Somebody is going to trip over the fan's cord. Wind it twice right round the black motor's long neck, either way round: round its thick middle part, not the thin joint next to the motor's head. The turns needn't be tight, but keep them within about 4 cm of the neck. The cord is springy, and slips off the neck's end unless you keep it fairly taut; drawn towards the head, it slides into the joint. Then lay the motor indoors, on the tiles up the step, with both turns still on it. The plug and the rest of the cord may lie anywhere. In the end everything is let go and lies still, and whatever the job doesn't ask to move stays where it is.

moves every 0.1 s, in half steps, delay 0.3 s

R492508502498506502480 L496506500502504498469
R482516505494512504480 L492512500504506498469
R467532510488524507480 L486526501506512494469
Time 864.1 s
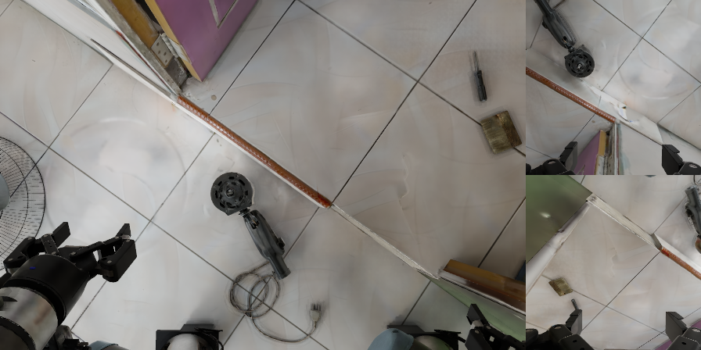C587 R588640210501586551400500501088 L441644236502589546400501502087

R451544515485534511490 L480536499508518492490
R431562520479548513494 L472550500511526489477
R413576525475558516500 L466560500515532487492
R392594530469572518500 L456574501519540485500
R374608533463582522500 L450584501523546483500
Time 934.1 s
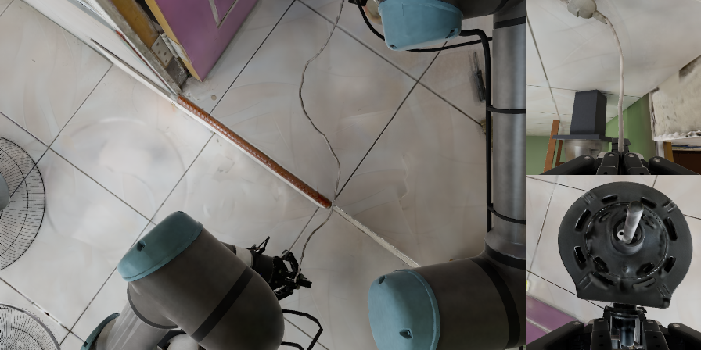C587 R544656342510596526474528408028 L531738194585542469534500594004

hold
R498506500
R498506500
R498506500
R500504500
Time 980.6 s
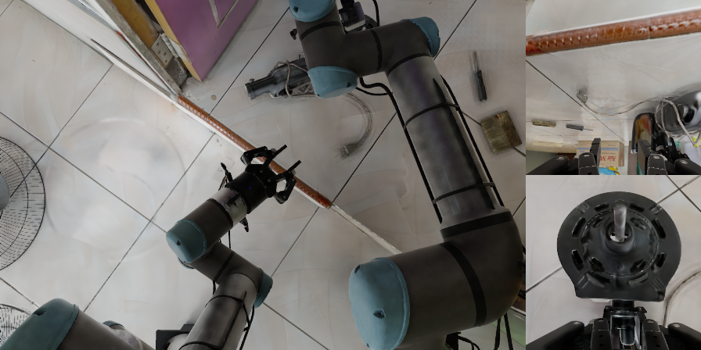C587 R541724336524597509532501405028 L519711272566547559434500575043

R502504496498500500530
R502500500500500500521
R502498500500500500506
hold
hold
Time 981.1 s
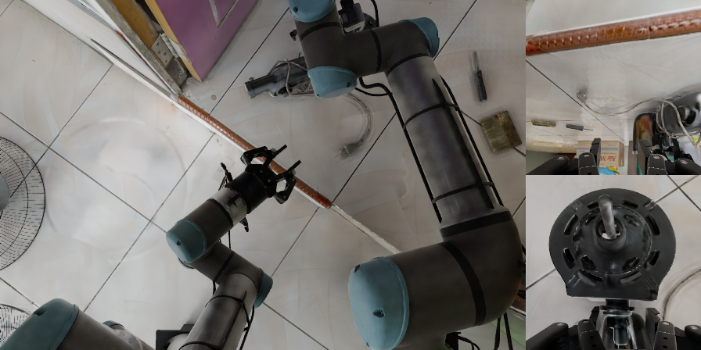C587 R540725335524597508532500405055 L519711272566547559433500575043

R502496502
R500496502
R500496502
R500496502
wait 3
R498488498
R494476498
R488454497
R482434495
R478408495
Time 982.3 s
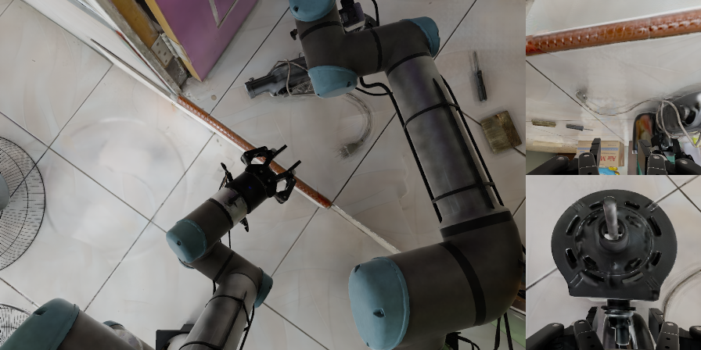C587 R541725336524597508532500405057 L519711272566547559433500575043

R476386495
R482370503
R488360509
R497370512
R503382514
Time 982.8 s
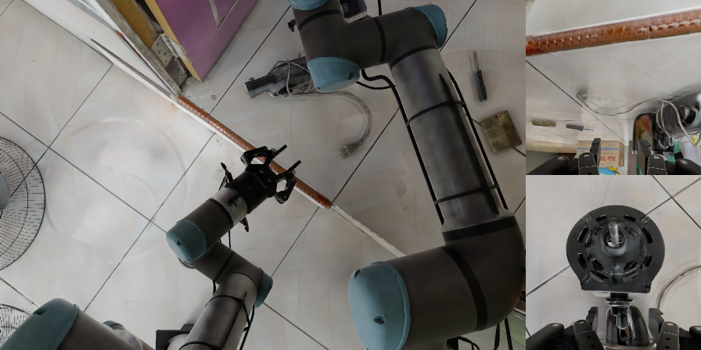C587 R539714335524597508531500405057 L519711272566547559433500575043

R505414512
R507436512
R506460508
R504480506
R502492502
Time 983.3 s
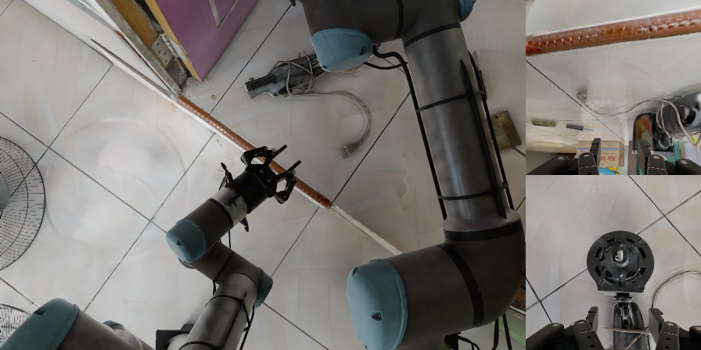C587 R538694337524597508531500405057 L519711272566547559433500575043

hold
R500504500
R500506500
R500506500
R500506500
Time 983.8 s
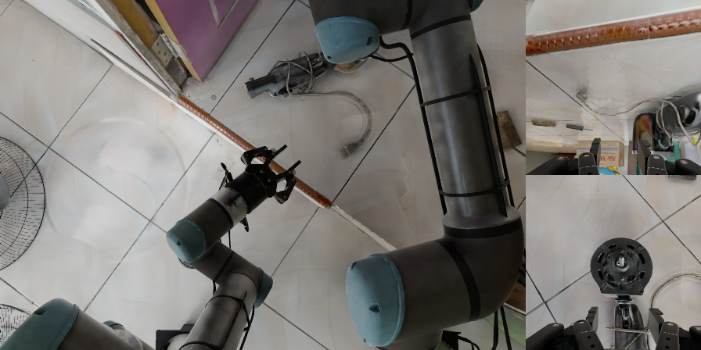C587 R539689338524597508531500405057 L519711272566547559433500575043

R500504500
hold
hold
hold
hold
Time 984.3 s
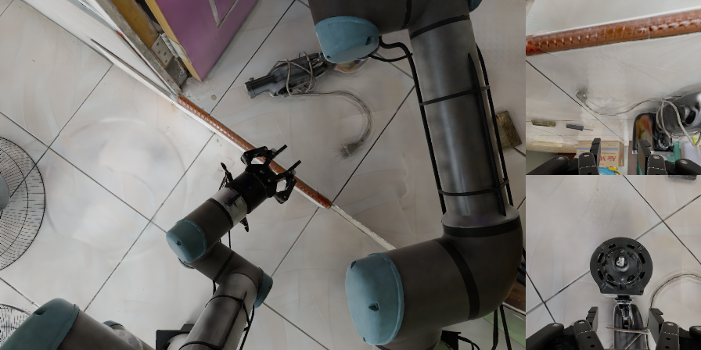C587 R539690338524597508532500405057 L519711272566547559433500575043

hold
hold
hold
hold
hold
